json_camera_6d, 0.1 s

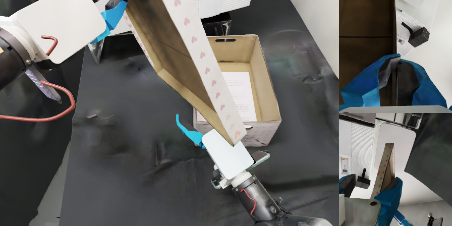R 62 -14 530, -53 -76 37, -82 57 -1, 86. L -81 -217 374, 40 -71 57, -45 -70 -55, 2. Camera 699, -7 -55 -83
{"right": {"position": [0.062, -0.014, 0.530], "rotation": [0.205, 0.310, 0.928, -0.825, 0.565, -0.007], "gripper": 0.086}, "left": {"position": [-0.081, -0.217, 0.374], "rotation": [-0.793, 0.036, 0.608, -0.455, -0.698, -0.553], "gripper": 0.002}}

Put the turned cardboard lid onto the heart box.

{"right": {"position": [0.054, -0.024, 0.529], "rotation": [0.209, 0.311, 0.927, -0.823, 0.568, -0.005], "gripper": 0.086}, "left": {"position": [-0.081, -0.216, 0.375], "rotation": [-0.796, 0.034, 0.604, -0.452, -0.698, -0.556], "gripper": 0.000}}
